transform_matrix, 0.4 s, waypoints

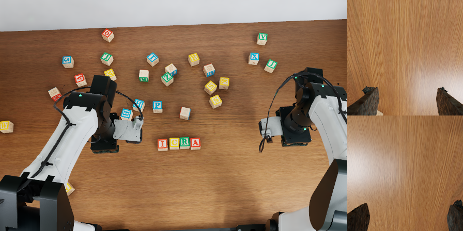R 273 -303 102, -2 0 -100, 100 1 -2, 58. L 275 199 103, -1 1 -100, -100 -2 1, 57. Camera 24 20 910, 37 -1 -93, -4 -100 -1
right matrix: -0.008 1.000 -0.018 0.273 1.000 0.008 -0.001 -0.303 -0.001 -0.018 -1.000 0.102; gripper: 0.058
left matrix: 0.017 -1.000 -0.012 0.275 -1.000 -0.017 0.008 0.199 -0.008 0.012 -1.000 0.103; gripper: 0.057

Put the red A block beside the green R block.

right matrix: -0.013 1.000 -0.009 0.273 1.000 0.013 -0.001 -0.302 -0.001 -0.009 -1.000 0.102
left matrix: 0.014 -1.000 -0.014 0.274 -1.000 -0.014 0.009 0.198 -0.009 0.014 -1.000 0.103; gripper: 0.058
